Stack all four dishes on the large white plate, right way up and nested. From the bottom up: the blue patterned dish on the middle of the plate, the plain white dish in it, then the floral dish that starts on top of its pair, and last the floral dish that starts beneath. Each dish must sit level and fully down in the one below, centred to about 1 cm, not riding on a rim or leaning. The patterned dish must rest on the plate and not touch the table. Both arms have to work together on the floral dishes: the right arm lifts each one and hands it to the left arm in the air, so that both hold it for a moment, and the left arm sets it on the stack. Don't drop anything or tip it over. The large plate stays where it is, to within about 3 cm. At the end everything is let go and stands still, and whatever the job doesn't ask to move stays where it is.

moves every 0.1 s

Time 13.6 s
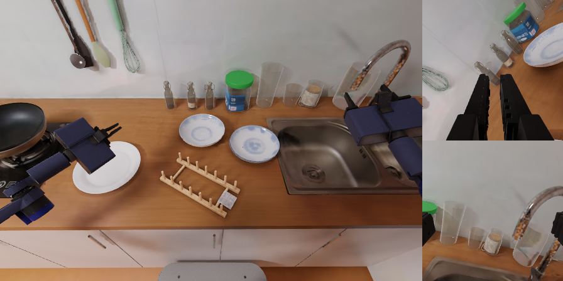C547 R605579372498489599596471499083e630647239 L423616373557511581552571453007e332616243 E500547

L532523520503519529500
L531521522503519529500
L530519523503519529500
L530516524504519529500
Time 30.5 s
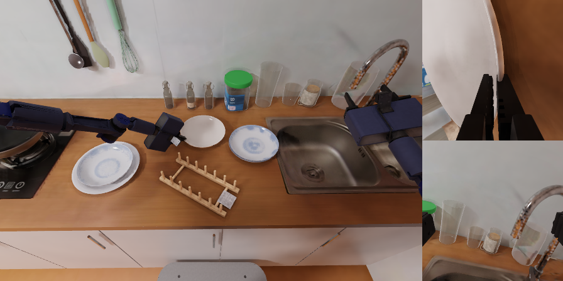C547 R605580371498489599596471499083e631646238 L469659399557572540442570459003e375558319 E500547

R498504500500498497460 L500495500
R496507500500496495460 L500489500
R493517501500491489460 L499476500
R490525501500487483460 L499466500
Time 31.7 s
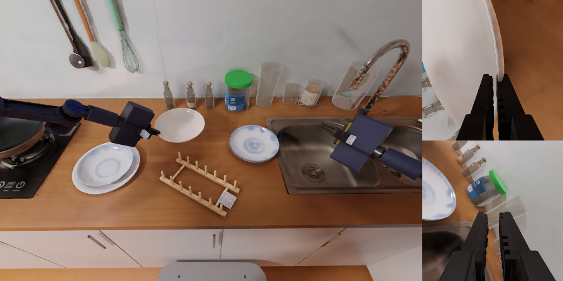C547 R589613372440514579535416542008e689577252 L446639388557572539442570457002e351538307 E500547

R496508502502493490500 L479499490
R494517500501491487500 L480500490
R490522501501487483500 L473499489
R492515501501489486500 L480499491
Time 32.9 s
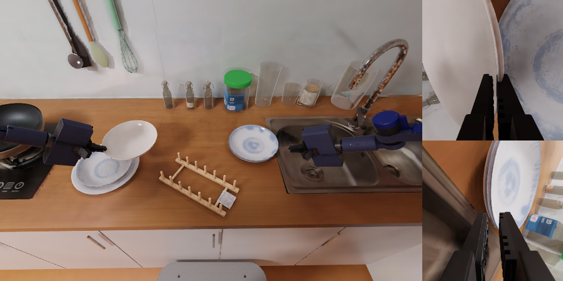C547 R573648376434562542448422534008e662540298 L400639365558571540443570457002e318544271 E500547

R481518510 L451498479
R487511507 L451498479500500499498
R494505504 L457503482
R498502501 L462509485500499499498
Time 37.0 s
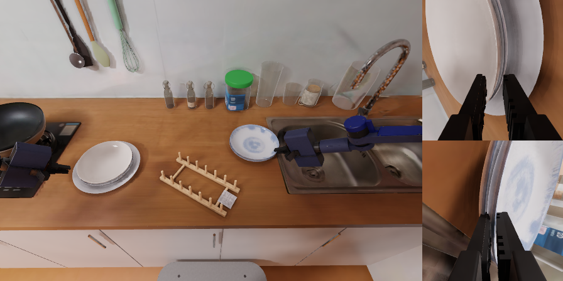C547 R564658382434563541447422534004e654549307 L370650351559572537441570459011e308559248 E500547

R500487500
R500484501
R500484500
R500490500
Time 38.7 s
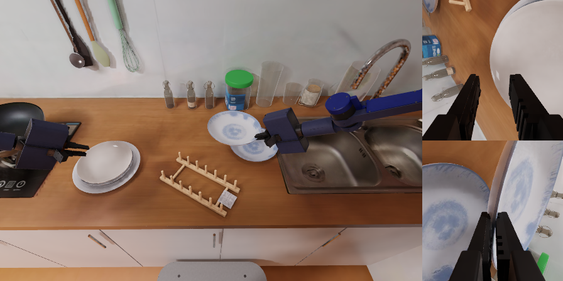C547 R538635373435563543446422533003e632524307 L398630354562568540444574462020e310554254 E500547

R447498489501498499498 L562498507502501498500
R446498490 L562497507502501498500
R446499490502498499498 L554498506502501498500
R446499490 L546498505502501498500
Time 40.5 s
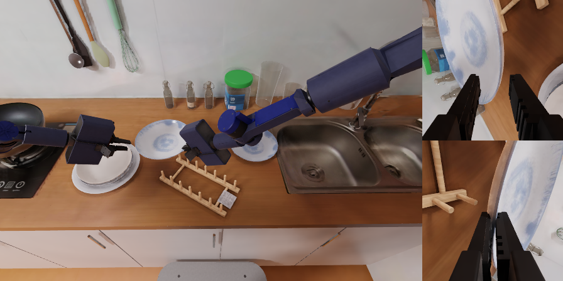C547 R475635360435564541442423528003e571518307 L429629358565564542447577465020e321545277 E500547

L505506501500500499500
L508509501499500498500
L510512502498500499500
L508511503
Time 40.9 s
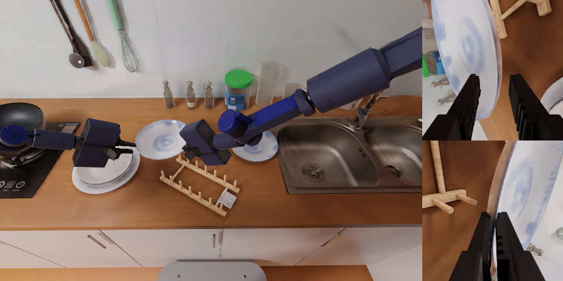C547 R475635360435564541442423528003e571518307 L433632358566563540448577464020e322548280 E500547

L508509503
L507507503
L505505503
L503503502500500499480
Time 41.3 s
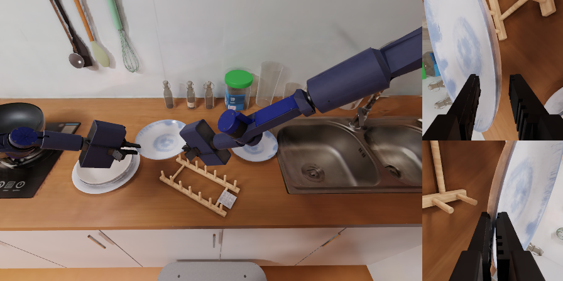C547 R475635360435564541442423528003e571518307 L436635359566563540448577464014e324550283 E500547

L501501500500500499480
L500500500499500500492
hold
hold
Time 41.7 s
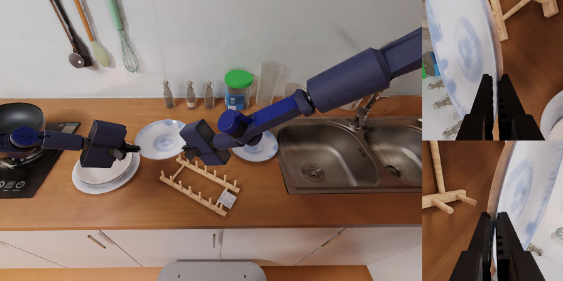C547 R475635360435564541442423529003e571518307 L436635360567563540449577462003e324551283 E500547

hold
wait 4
R500499500501500500514
R500499500501500500509
hold
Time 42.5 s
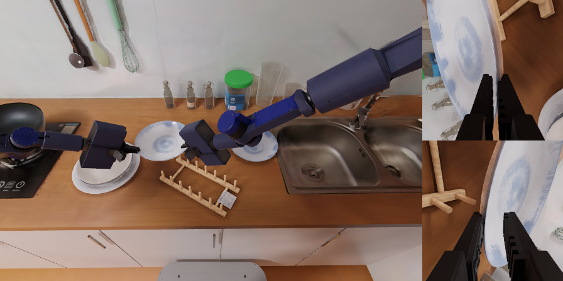C547 R475634360435564542442423528013e571518307 L435636359566564539449577462003e324551283 E500547

hold
hold
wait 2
R503497498
R506494496
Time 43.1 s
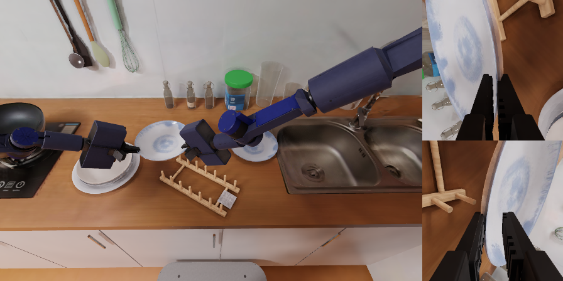C547 R476633360435563542442423528012e572517307 L435636359566564539449577462003e324551282 E500547

R511490494 L494500499
R514488492 L488500498
R523492495499500500508 L474501497501500499498
R532496498499500500508 L461502496
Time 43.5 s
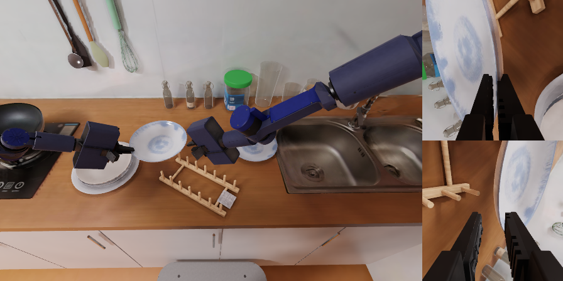C547 R484629358435563542443423528017e581514307 L428636358567563539448578465003e320554276 E500547

R545504503 L451503494
R553509506499501501500 L447503493501500499498
R559512507 L445503493
R561512507499502501500 L445504492
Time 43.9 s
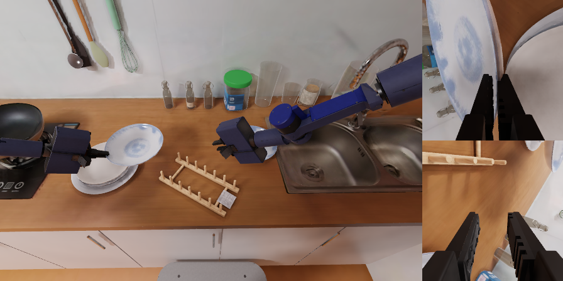C547 R506631364434563541443423527019e604516315 L406636357567562540449579465003e312560259 E500547

R562512507 L445503493501500499498
R562513506499502501500 L445502493
R560512506 L450507492500499498498
R562513507498501501500 L451509494
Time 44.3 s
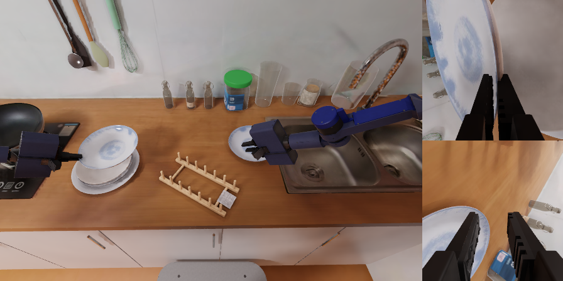C547 R531636367434563542444422529019e630523312 L384638355568560542450580467003e309564246 E500547

R561512507 L464519495
R562513506499502501500 L476526496
R562513506 L489523497
R561512507499502501500 L497517498
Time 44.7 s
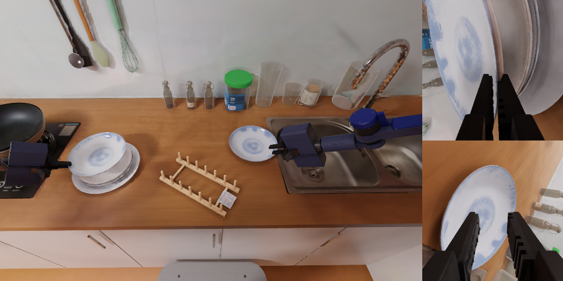C547 R557643365434563542446422532019e652532299 L373648352568560542450580467003e308567244 E500547

R555511506 L500509500
R549512505499502501500 L501503500
R530514508
R517517510
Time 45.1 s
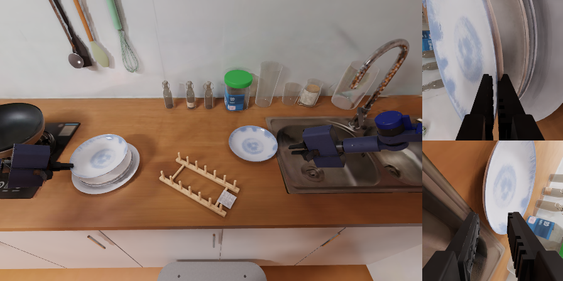C547 R574648369435562543448422534019e662540292 L374649352568560542450580467003e308567244 E500547

R498520512
R486522514
R484517510
R489511506
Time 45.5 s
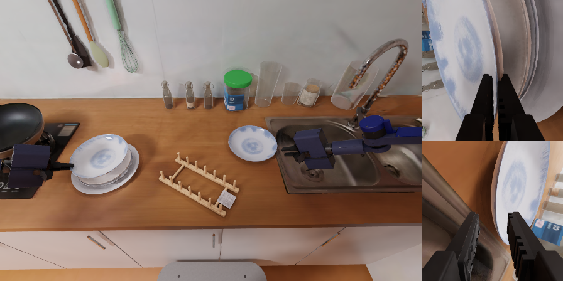C547 R569654377434562542448422533019e660545302 L374648353568560543451580466003e309566245 E500547

R495505503
R498502500
hold
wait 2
R497502502 L501504498499502501498
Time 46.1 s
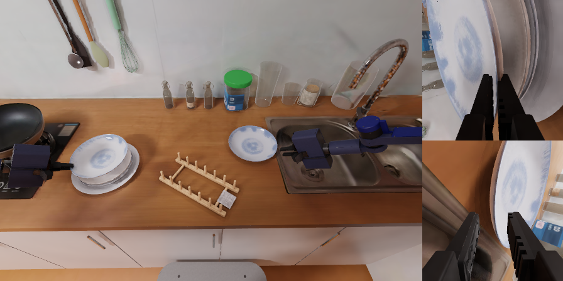C547 R569656374434562543448422534019e658548298 L374650352568560541450580467003e308567245 E500547

R494505505499500500500 L503508497499504502498
R491507507 L503510498499503502498
R489509508 L502510498499502501498
R490509507 L501509499
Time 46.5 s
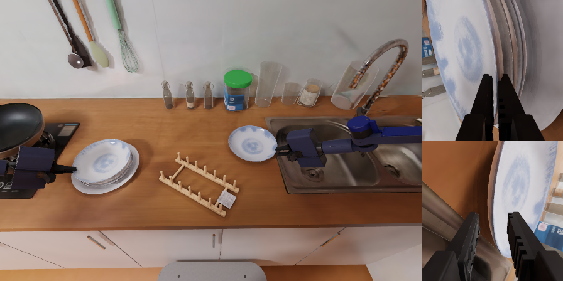C547 R566660377435563543448422534019e654550301 L375654351569562538447578468003e309568247 E500547

R491508505499500500500 L501508500
R492506504 L500506500
R493505504 L500505500
R497503502500500500481 L500503500
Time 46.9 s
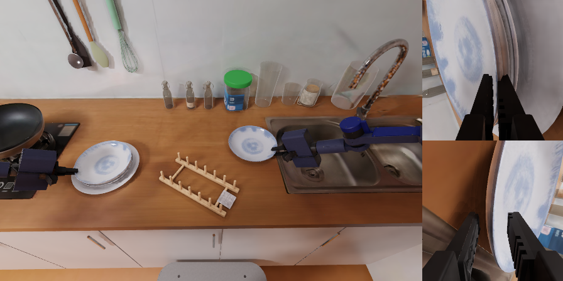C547 R563662379435563542447422535014e651552303 L375656351569562538447578467003e309568249 E500547

R499501500500500500481
R500500500500500500493
hold
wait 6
R499494500 L500501500
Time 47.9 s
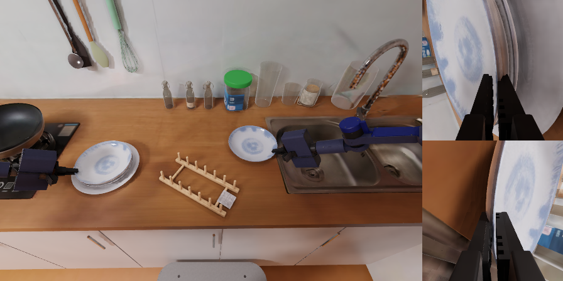C547 R563662379435563542448422535003e651552303 L375656351569562538447578468003e309568249 E500547

R499487500 L500502500
R500475500 L500501500500500500514
R500464501 L500500500499500500509
R496459501
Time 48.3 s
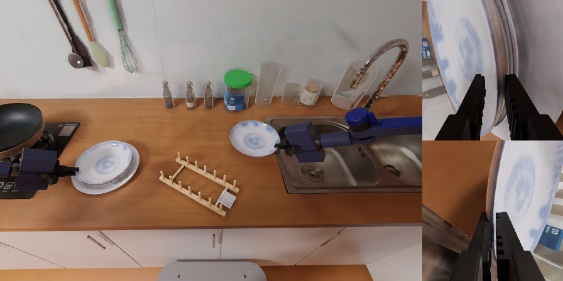C547 R563652379435564542447423535003e650542303 L376656351569562537447578468012e309568249 E500547

R492457500
R480461497 L496497498
R470465495 L493494496
R458478492 L490491494
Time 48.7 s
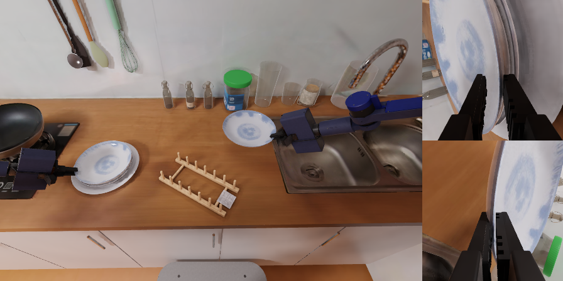C547 R553636381435563541447423535003e644527308 L374653352569562537447578468011e310566248 E500547

R451488492500500500498 L488488494
R447495489 L488479494500500500509
R447497489499501500498 L490471495500500500509
R446498489 L500462499
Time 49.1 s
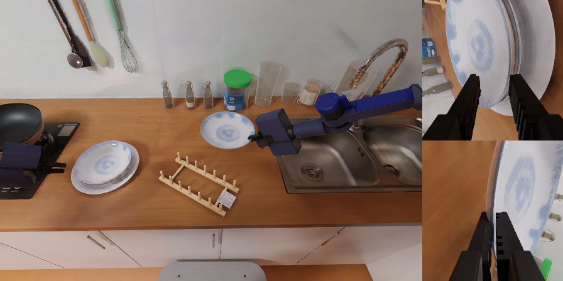C547 R531634376435564541447423537003e626521313 L370644350569562537447578467020e308565243 E500547

R446498489 L510457502
R446498489 L524465505501499501500
R446498489 L535474506
R447498489499500499498 L547484508501499500500
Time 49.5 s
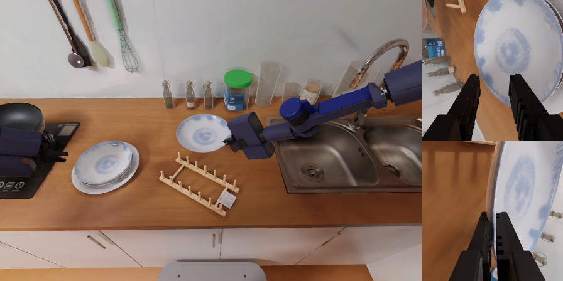C547 R508634371435565540447424537003e605518316 L381630352567563539447578466020e308564242 E500547

R448499489 L556493510501498500500
R446498489 L560496509
R447498490500501500498 L560496509501499501500
R452499490 L558496509
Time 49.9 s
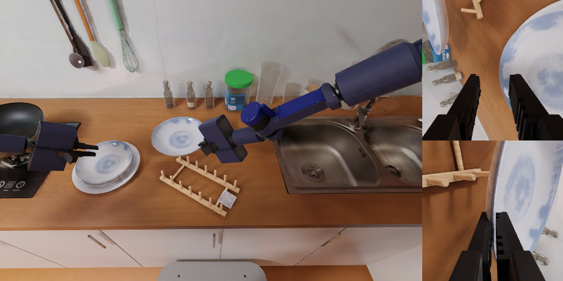C547 R487635363436565541448424539003e582517309 L406630354566563541447578465020e310564254 E500547

R457499491 L558496509501500501500
R471499493 L550496508
R482499496 L542497507501500501500
R491500498 L528498504
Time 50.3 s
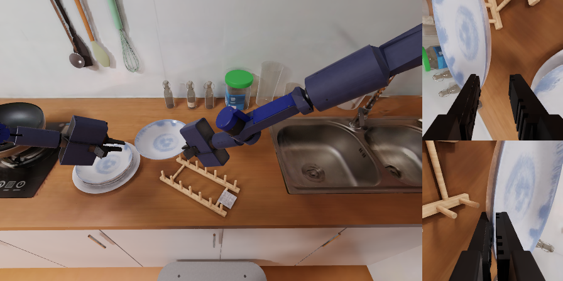C547 R475634360436565541447424539003e569517306 L426629358565563541447577465020e316561269 E500547

R498499500 L517497502
L508498501
L502499501
hold
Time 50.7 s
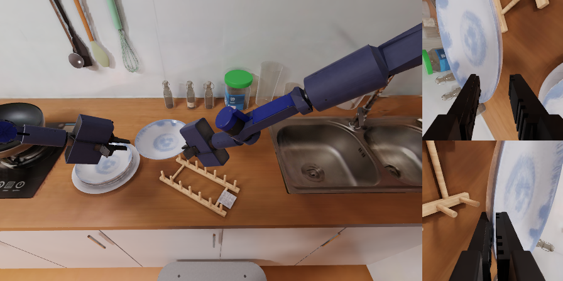C547 R475635360437566541447425539003e569517306 L429628358565563542447577466020e318560272 E500547

hold
L503503500
L506506500499499500500
L510509501
L511511501499499499500
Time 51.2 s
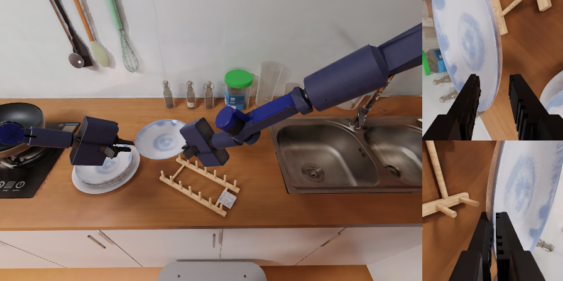C547 R475635360437565541447424539003e569517306 L432630359565563542447577465020e319560275 E500547

L511510502
L509510503
L507507503
L506505502
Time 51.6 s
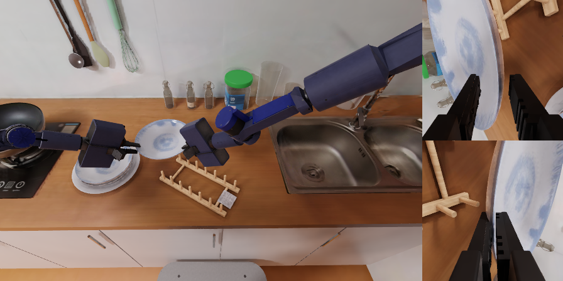C547 R475634360437565541447424539003e569517306 L436634359566563541448578464020e321561278 E500547

L503503502499500500480
L501501501499500500480
L500500500500500500492
hold
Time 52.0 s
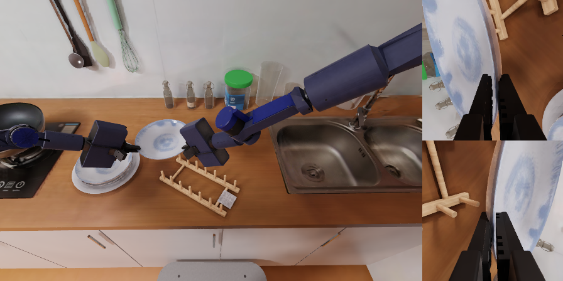C547 R475635360437566541447425539003e569517306 L436635360565564541447577465004e322561279 E500547

hold
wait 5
R500500500500500500514
R500500500500500500509
hold
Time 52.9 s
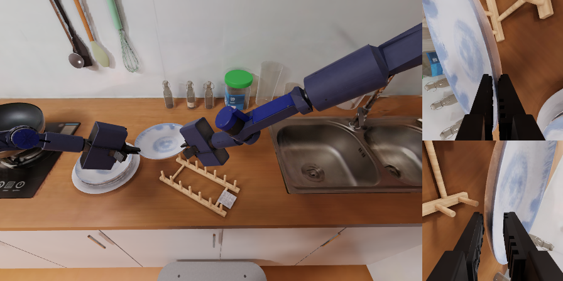C547 R475634361437565541448424539013e569517306 L436636359565564540448576462003e322561279 E500547

hold
hold
hold
hold
R503497498
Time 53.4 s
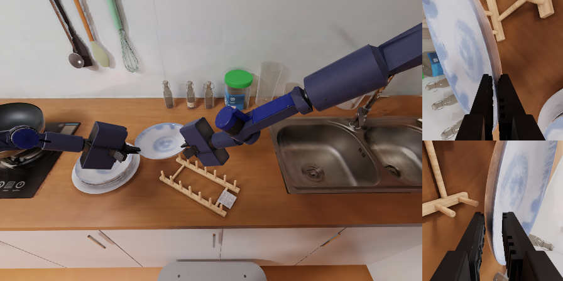C547 R475634361436565541448424539012e569516306 L436636359565564540448576462003e322561279 E500547

R506494496
R509490495 L494500499
R510488494 L488500498
R516486492 L474501496
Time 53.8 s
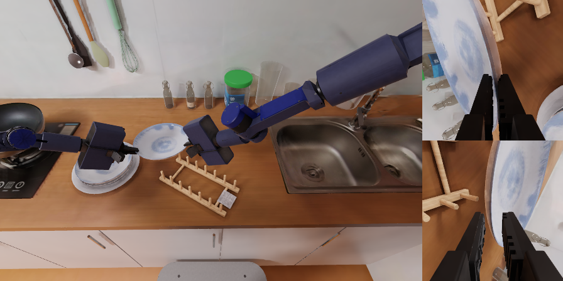C547 R479628361436565541447424538012e574511309 L433634360565564540447577463003e321561277 E500547

R521484491 L461501495501500500498
R529482490 L451503493
R534482489 L447504491500500499498
R534482491 L445503492
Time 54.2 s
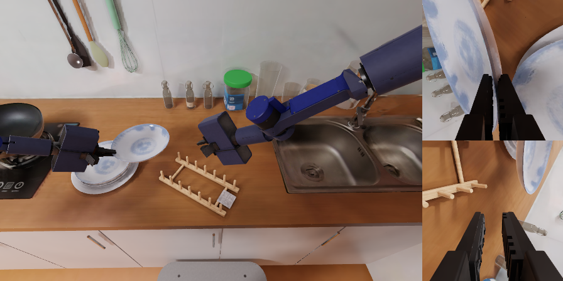C547 R491621357436565541447424538012e586504307 L413634357566563541447578466003e313567260 E500547

R531483491 L445503492500499499498
R522487494 L445502492
R514492497 L445503491500500499498
R506497498 L449506491
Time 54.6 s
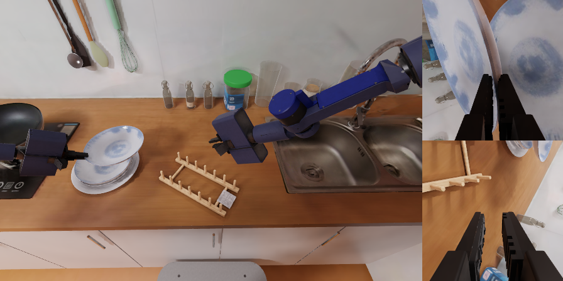C547 R500617355436565541447424538012e595499305 L390635354567562542448579467003e310568246 E500547

L450508492500499498498
L464518494
L476527495500500499498
L488524497
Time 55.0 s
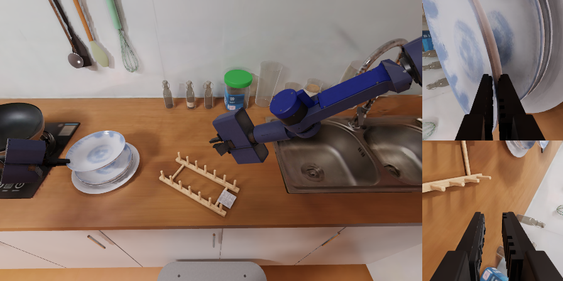C547 R500617354436565541447424538012e595499305 L373643353566561544449580468003e309568240 E500547

L497518498
L500508499
L501502499
hold
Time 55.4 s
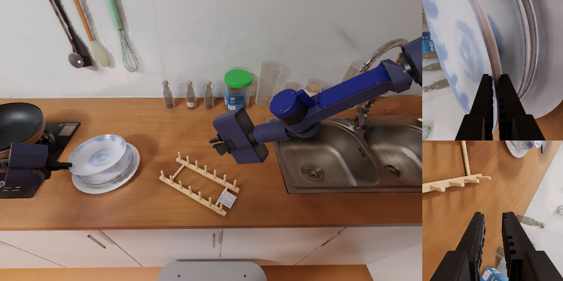C547 R500617354436565541447424538012e595499305 L374646352567560543449580468003e309569241 E500547

hold
L501503499501502501498
L502507499503504503498
L504509500504505503498
L504510500504506503498
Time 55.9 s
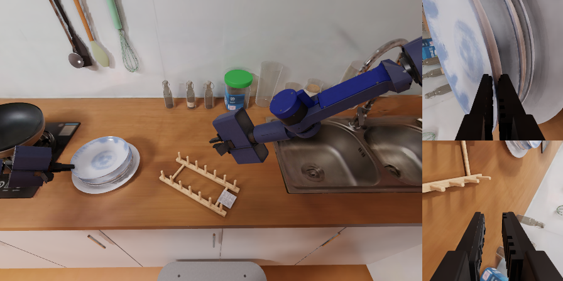C547 R500618351437565542448424539012e595501301 L375650351568561541444579476003e308572242 E500547

L503510500502504502498
L502509500
L501508499
L500507499
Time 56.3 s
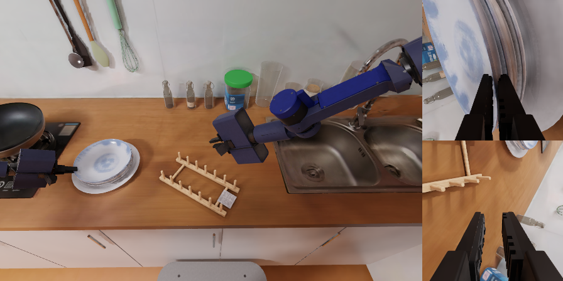C547 R500618351437565542448424539012e595501301 L376654351568561540442579478003e309573243 E500547

L500504500
hold
hold
hold
L501500499500500500514
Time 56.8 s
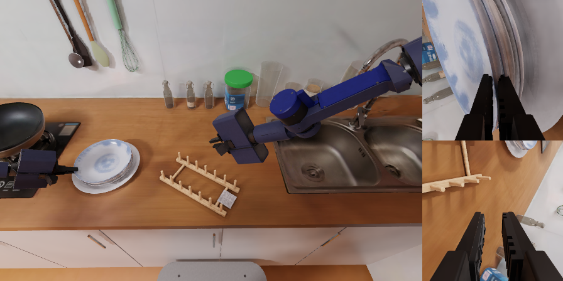C547 R500618351437565542448424539012e595501301 L376654351568561540442579478005e309573244 E500547

L500500499500500500509
hold
hold
hold
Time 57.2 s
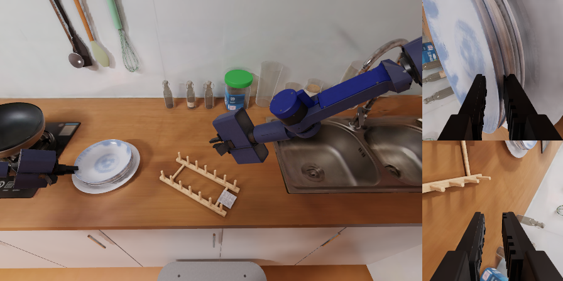C547 R500618351437565542448424539012e595501301 L376654351568561540442579478012e309573243 E500547

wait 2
L496496498
L492493495
L489490493
L486487492
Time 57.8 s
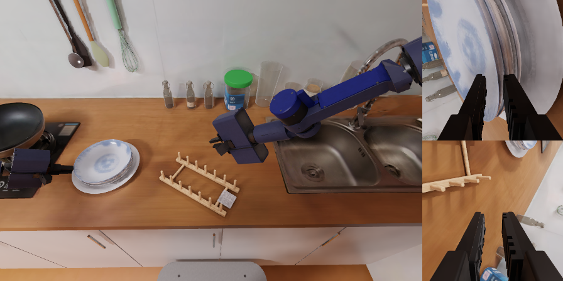C547 R500617354436565541447424538012e595499305 L372650351567561541442579478012e309570242 E500547

L485480491
L485474491
L489477494
L493483497
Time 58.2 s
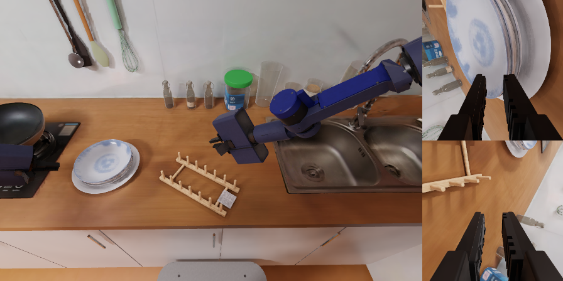C547 R500617354436565541447424538012e595499305 L367641348567561541442579478012e308567236 E500547

L496491498
L498497499
hold
hold
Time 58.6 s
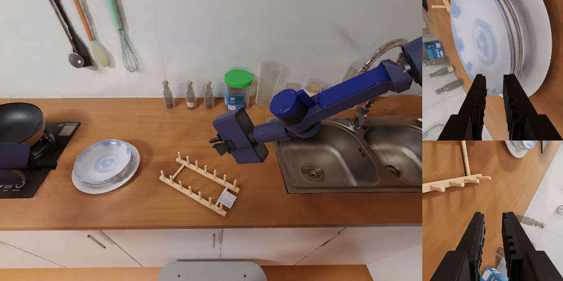C547 R500617354436565541447424538012e595499305 L367639348567561541442579478012e308567235 E500547

hold
hold
hold
hold
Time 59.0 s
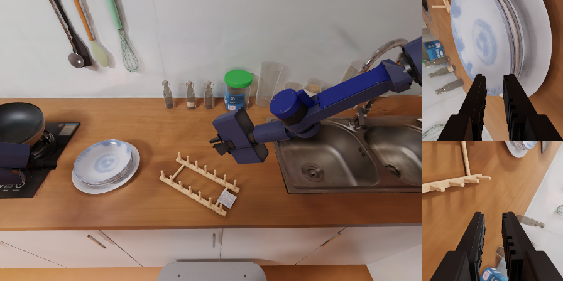C547 R500617354436565541447424538012e595499305 L367639348567561541442579478012e308567235 E500547

hold
hold
hold
hold
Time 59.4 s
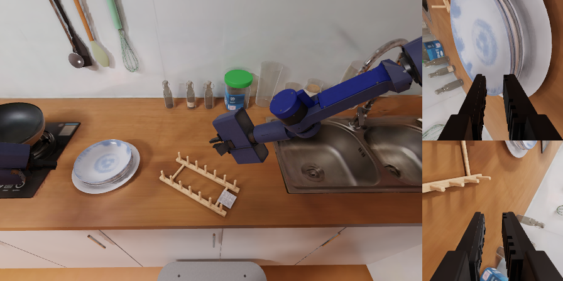C547 R500617354436565541447424538012e595499305 L367639348567561541442579478012e308567235 E500547

hold
hold
hold
hold
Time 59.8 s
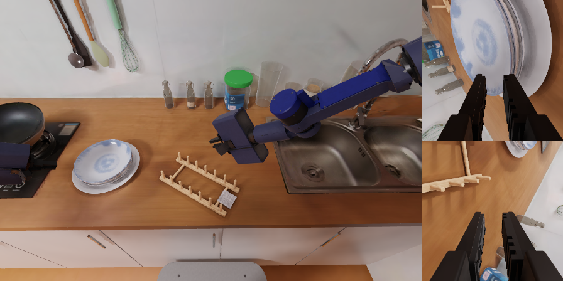C547 R500617354436565541447424538012e595499305 L367639348567561541442579478012e308567235 E500547

done
